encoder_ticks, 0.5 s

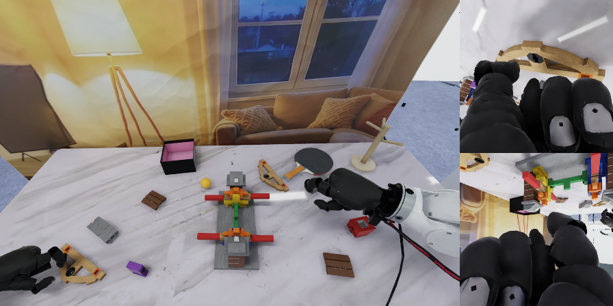R joints 14 -36 -72 -88 -19 -21 -66, 444 -210 196, 10 62 -78, -84 -37 -40, 18, tips -52 -116 189, -42 -142 197, -50 -116 104, -25 -109 113, -14 -106 107. L joints 79 -17 -31 -53 44 -56 50, 319 448 51, -9 -70 -71, 99 -14 1, 21, tips -19 123 206, -7 139 205, -23 116 122, -2 109 119, 11 106 112. Camera 164 -9 619, 72 1 -69, 0 -100 -2
2212,1638,1228,1046,1834,1812,1301,18,-52,-116,189,-42,-142,197,-50,-116,104,-25,-109,113,-14,-106,107,2943,1850,1694,1446,2551,1410,2612,21,-19,123,206,-7,139,205,-23,116,122,-2,109,119,11,106,112

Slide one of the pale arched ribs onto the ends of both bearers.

2211,1639,1229,1045,1834,1812,1301,21,-52,-117,189,-41,-141,197,-50,-116,104,-25,-109,113,-14,-106,107,2948,1840,1699,1441,2541,1431,2607,22,-18,124,206,-6,138,204,-23,116,122,-2,109,119,11,106,111
